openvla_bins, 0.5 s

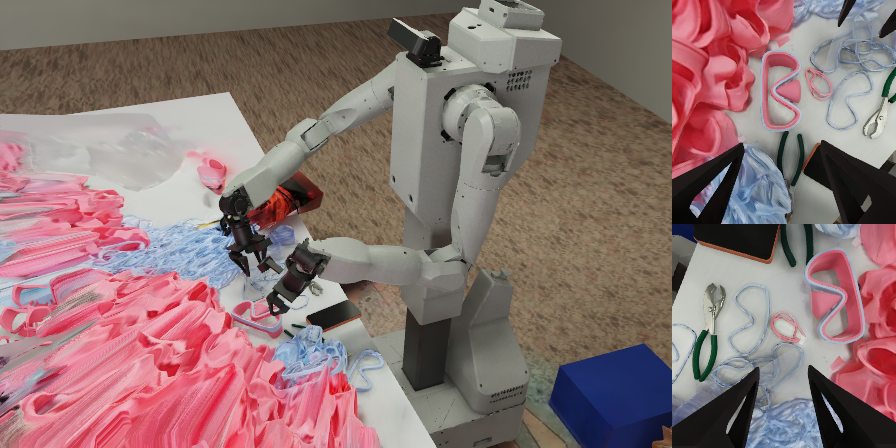R -243 133 1963, 27 91 33, -69 42 -60, 57. L -150 216 1815, -37 63 68, 46 -51 73, 89. Camera 1325, 0 -83 -56

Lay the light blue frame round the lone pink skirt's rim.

117 156 90 128 104 110 152 180 129 108 129 128 128 255
